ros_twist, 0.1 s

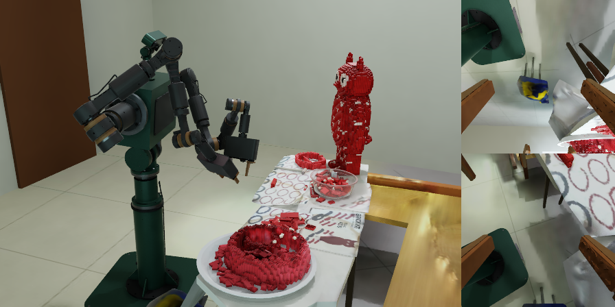R 395 -93 85, 31 55 -77, 87 -49 0, 72. L 402 45 58, -7 -33 -94, 98 -20 0, 72. Base. Camera 766 -1768 816, -20 92 -34, 98 21 0

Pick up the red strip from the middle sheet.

right_twist: {linear: {x: 0.000, y: 0.000, z: 0.000}, angular: {x: 0.00, y: 0.00, z: 0.00}}
right_gripper: {position: 0.072}
left_twist: {linear: {x: 0.000, y: 0.000, z: 0.000}, angular: {x: 0.00, y: 0.00, z: 0.00}}
left_gripper: {position: 0.072}
cmd_vel: {linear: {x: 0.049, y: -0.001}, angular: {z: 0.04}}
